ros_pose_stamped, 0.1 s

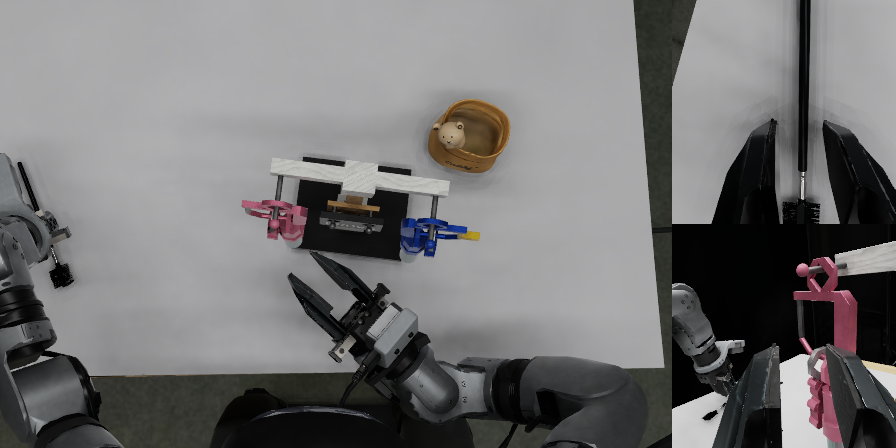R 220 26 186, 66 70 29, 75 -66 -10, 25. L 297 346 17, 32 13 -94, 39 -92 1, 25. Camera 109 0 1028, 18 0 -98, -1 -100 0
right_pose: {position: {x: 0.2197, y: 0.0262, z: 0.1860}, orientation: {x: -0.558, y: -0.206, z: -0.720, w: 0.359}}
right_gripper: {position: 0.0245}
left_pose: {position: {x: 0.2970, y: 0.3456, z: 0.0169}, orientation: {x: -0.965, y: -0.197, z: -0.172, w: 0.032}}
left_gripper: {position: 0.0247}

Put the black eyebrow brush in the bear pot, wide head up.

right_pose: {position: {x: 0.2195, y: 0.0263, z: 0.1862}, orientation: {x: -0.557, y: -0.206, z: -0.720, w: 0.359}}
right_gripper: {position: 0.0248}
left_pose: {position: {x: 0.2986, y: 0.3436, z: 0.0097}, orientation: {x: -0.965, y: -0.195, z: -0.172, w: 0.028}}
left_gripper: {position: 0.0240}
